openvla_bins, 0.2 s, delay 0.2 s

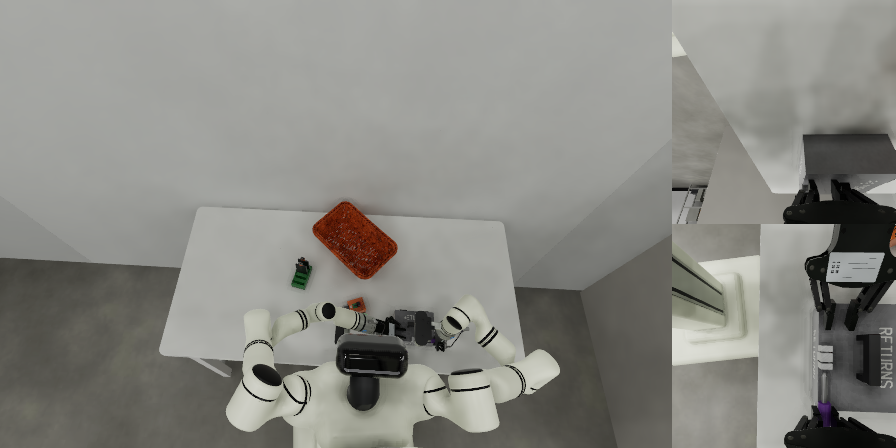R 333 389 1314, 1 49 87, 8 -87 48, 14. L 220 368 1329, 81 33 48, 7 -87 48, 20. Camera 1405, -1 -48 -87

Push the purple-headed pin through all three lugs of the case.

125 128 128 128 128 128 0 128 128 128 128 128 128 84
